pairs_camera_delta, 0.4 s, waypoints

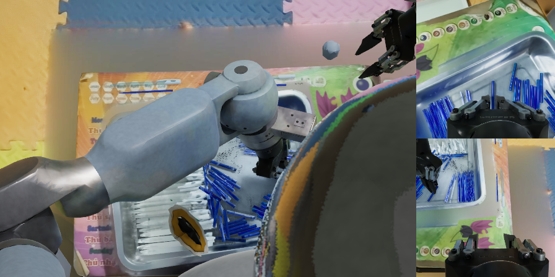R 270 -132 1133, -41 36 84, -6 -93 37, 45. L 135 67 1171, 28 43 86, -34 88 -33, 11. Camera 1130, 0 -36 -93

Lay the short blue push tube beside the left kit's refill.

R: grip=-1 | L: position x=+0 y=+4 z=+5 rotation rx=-0.2 ry=-0.1 rz=-0.1 grip=-11
